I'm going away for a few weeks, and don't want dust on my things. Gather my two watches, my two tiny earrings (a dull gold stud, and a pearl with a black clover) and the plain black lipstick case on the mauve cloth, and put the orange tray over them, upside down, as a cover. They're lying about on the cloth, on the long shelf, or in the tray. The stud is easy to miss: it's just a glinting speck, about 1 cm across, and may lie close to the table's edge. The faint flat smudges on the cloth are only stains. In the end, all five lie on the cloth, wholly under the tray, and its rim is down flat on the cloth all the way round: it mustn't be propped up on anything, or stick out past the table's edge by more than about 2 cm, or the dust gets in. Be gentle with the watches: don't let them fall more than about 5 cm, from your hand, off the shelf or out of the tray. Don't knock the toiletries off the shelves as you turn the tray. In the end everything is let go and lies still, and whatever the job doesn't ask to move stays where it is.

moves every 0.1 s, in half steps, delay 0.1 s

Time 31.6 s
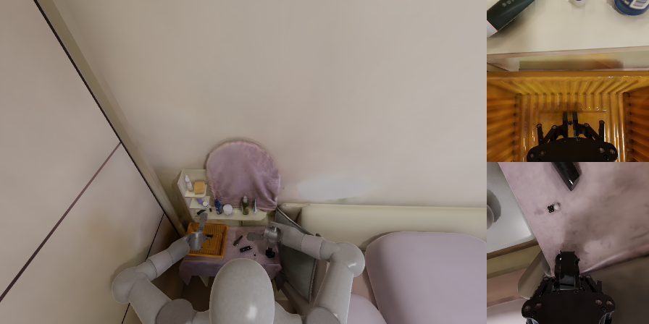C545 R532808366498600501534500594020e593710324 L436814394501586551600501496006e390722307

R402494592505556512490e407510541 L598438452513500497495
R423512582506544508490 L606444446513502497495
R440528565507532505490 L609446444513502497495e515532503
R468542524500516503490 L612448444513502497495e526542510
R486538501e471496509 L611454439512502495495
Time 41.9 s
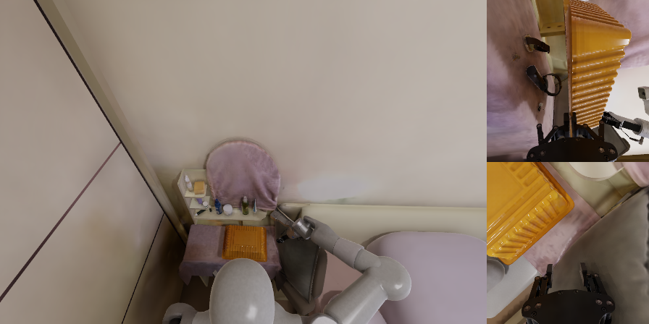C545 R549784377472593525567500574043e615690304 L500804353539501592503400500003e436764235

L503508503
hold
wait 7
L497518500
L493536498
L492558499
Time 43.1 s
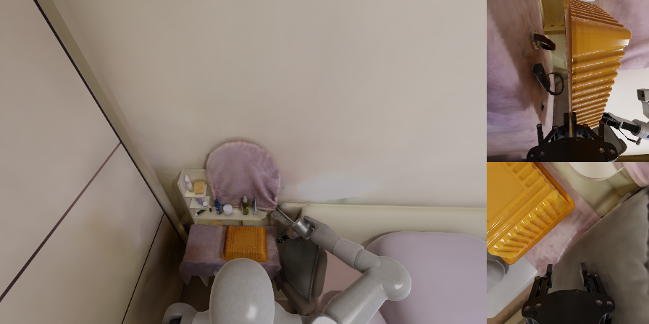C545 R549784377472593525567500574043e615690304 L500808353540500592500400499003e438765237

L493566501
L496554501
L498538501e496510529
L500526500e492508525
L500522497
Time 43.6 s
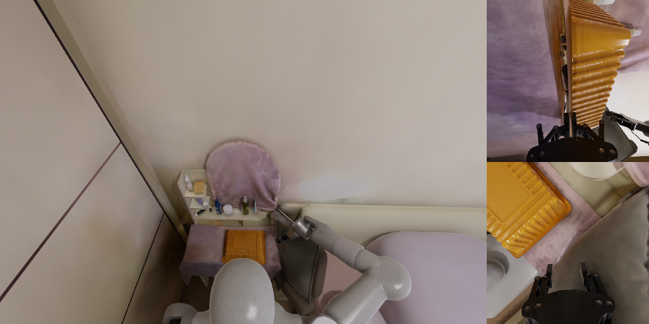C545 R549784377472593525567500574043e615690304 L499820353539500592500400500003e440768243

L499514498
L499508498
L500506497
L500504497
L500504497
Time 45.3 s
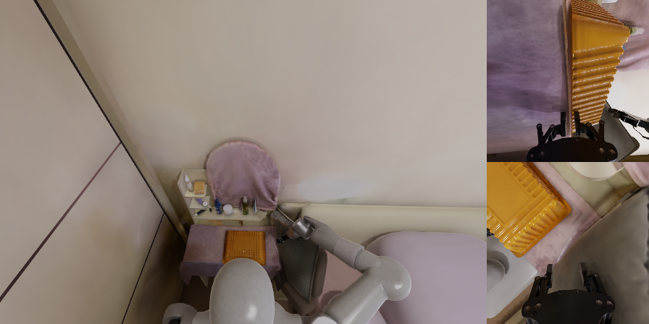C545 R549784377472593525567500574043e615690304 L499822350539500592500400500013e439768244

L496460508e468494493
L499472524
L498482533
L499490530
L499496527
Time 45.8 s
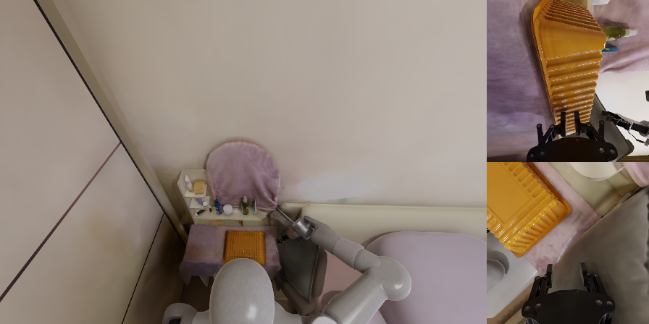C545 R549784377472593525567500574043e615690304 L499816354539500592500400500013e435767243

L500498526
L500498526
L501498523
L499498514
L498498507
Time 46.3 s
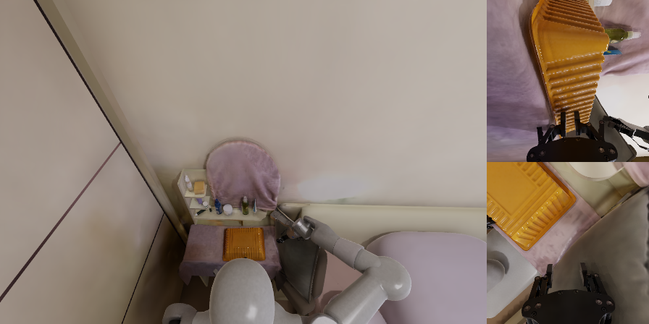C545 R549784377472593525567500574043e615690304 L499815359540500592500400500013e436769246

hold
hold
L500498503
L500498503
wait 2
L491488492500500500517
L483478483500500500517
L467462463498500501512
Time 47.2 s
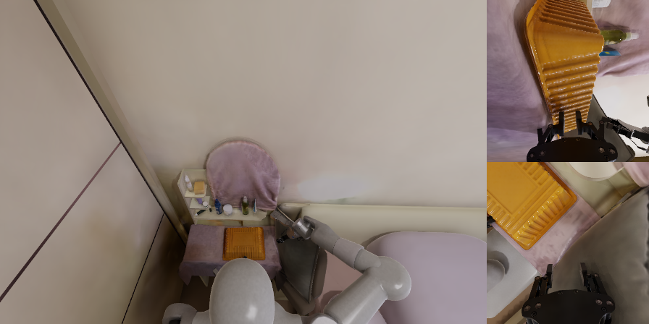C545 R549784376472593525567500574043e615690304 L498814358539499592499400499022e435768245

L455448449
L459456454
L470470467
L484486484
L493496495
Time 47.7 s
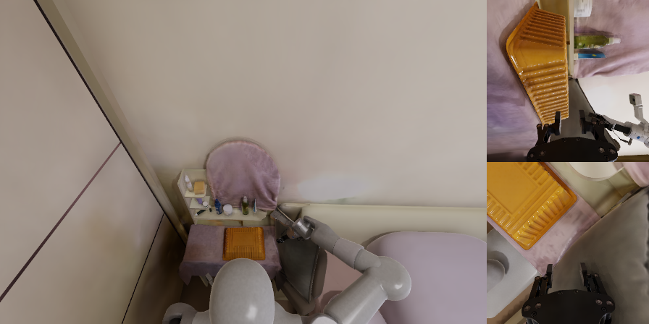C545 R549784376472593525567500574043e615690304 L490804350540500592500400500029e426762235

hold
hold
hold
hold
hold
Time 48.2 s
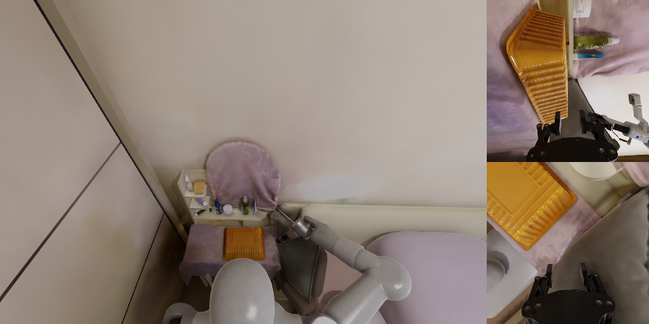C545 R549784376472593525567500574043e615690304 L490804349540500592500400500029e425761235

hold
hold
hold
hold
hold
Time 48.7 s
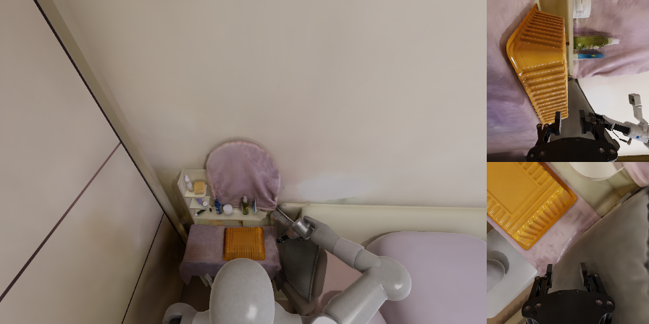C545 R549784376472593525567500574043e615690304 L490804349539500592500400500029e425761235

hold
hold
hold
hold
hold
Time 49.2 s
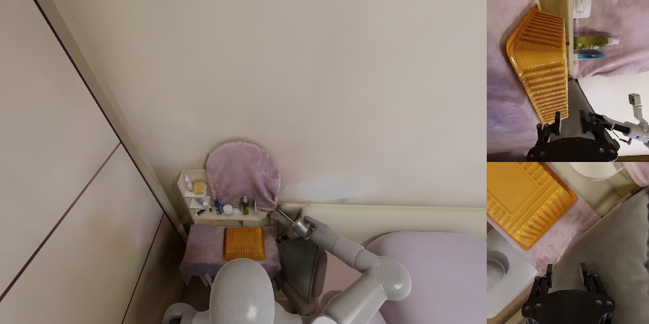C545 R549784376472593525567500574043e615690304 L490804349539500592500400500029e425761235

done
